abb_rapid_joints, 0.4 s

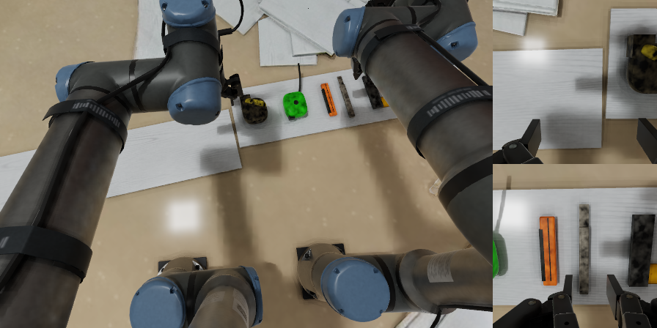R joints -93 -103 -104 -63 90 -10, 535 -365 142, 0 0 -100, 10 -100 0, 33. L joints -90 -90 -114 -66 90 -8, 457 62 172, 0 0 -100, 11 -99 0, 87. Camera 146 8 761, 24 -2 -97, -10 -100 0
T_ROB_R: MoveAbsJ [-93.2,-103.0,-103.9,-63.2,90.2,-9.8], vmax, fine, tool0;
T_ROB_R: g_MoveTo 33.3;
T_ROB_L: MoveAbsJ [-90.3,-90.0,-113.7,-66.2,89.9,-7.8], vmax, fine, tool0;
T_ROB_L: g_MoveTo 86.9;

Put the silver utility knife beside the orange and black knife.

Stop;
